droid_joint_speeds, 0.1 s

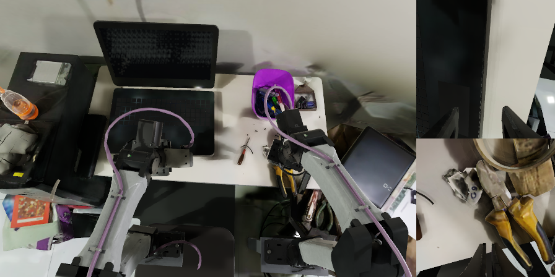R joints 15 89 62 -58 4 34, 277 -167 211, 11 -4 -99, -33 -94 0, 4. L joints -5 69 49 -49 4 80, 261 195 236, 34 -11 -93, -94 -10 -33, 35. Camera 56 58 1003, 33 1 -94, 6 -100 1

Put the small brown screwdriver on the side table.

[0.40, 0.54, 0.51, -0.14, -0.10, 0.50, 0.82, 0.00, 0.00, 0.00, 0.00, 0.00, 0.00, 0.60]
